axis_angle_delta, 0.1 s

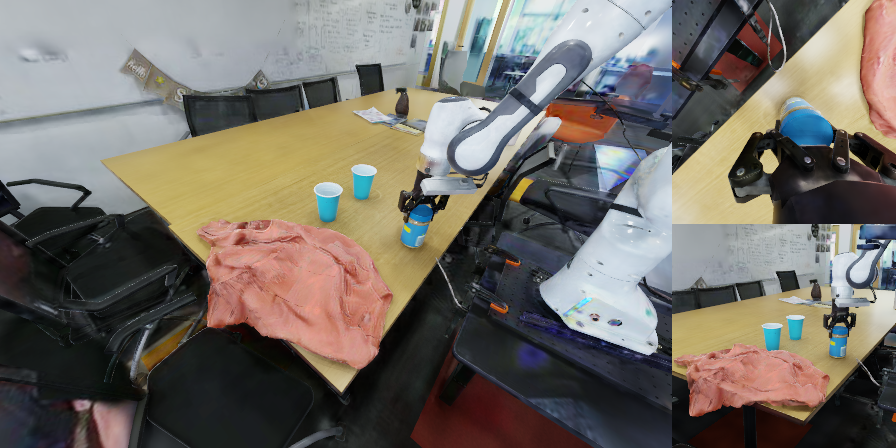R 421 24 94, -1 2 -100, 71 71 0, 76. Camera 257 697 565, 45 -65 -61, -80 -60 4

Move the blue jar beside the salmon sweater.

position: -0.8 0.6 3.6; rotation: -0.35 -0.21 -0.91 2.5; gripper: 3.5
